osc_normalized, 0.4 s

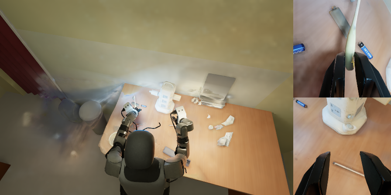R 348 -191 152, 68 28 -68, 37 -93 -1, 38. L 453 85 45, 76 -9 -64, 37 -74 56, 11. Camera -128 -25 1074, 56 3 -83, 5 -100 0

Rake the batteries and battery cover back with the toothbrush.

[0.000, 0.000, 0.000, 0.000, 0.000, 0.000, 0.05, 0.005, -0.005, -0.022, 0.003, 0.000, 0.002, 1.00]
